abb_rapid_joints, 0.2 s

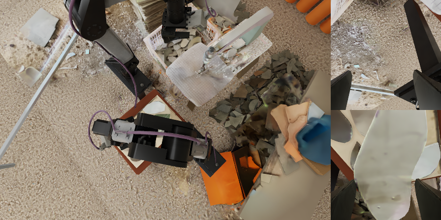R joints 126 114 55 -27 -1 -36, -156 20 -52, -4 5 -100, 31 95 3, 65. L joints -11 79 62 -69 4 37, 209 199 132, 6 -9 -99, -75 -66 1, 68. Camera -91 -108 747, 12 13 -98, 74 -68 0
T_ROB_R: MoveAbsJ [125.8,114.1,55.4,-27.5,-0.5,-36.3], vmax, fine, tool0;
T_ROB_R: g_MoveTo 64.8;
T_ROB_L: MoveAbsJ [-11.1,79.0,62.3,-69.1,4.2,37.3], vmax, fine, tool0;
T_ROB_L: g_MoveTo 67.9;

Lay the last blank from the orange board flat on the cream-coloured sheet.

T_ROB_R: MoveAbsJ [130.0,120.5,58.1,-24.5,-1.3,-37.7], vmax, fine, tool0;
T_ROB_R: g_MoveTo 23.5;
T_ROB_L: g_MoveTo 67.6;
